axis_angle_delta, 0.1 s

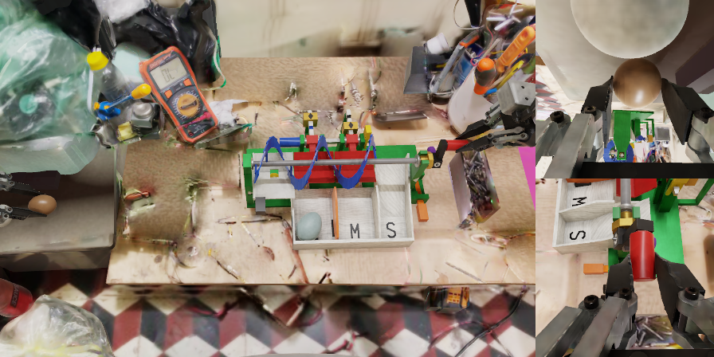R 502 -270 164, -1 64 -77, 100 3 1, 18. L 429 466 68, 12 -70 -71, 99 17 0, 37. Camera 103 46 844, 44 1 -90, 1 -100 -1

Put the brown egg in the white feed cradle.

right gripper: 0.0
left position: -0.1 -1.2 2.0; rotation: -0.17 0.01 0.98 2.8; gripper: 0.0
